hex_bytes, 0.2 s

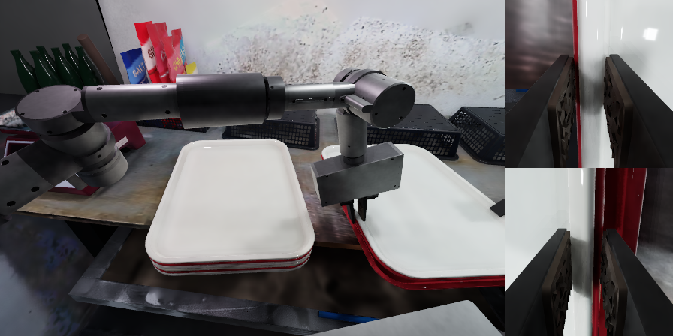R 572 381 337, -49 87 -2, 87 49 3, 13. L 232 380 324, 31 95 1, 95 -31 4, 13. Base. Head -11 37. Camera 448, 0 61 79, 100 0 0

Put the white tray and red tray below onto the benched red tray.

7FF8458298098027F9FFF8018108478027FA7F9FFF800800800800800
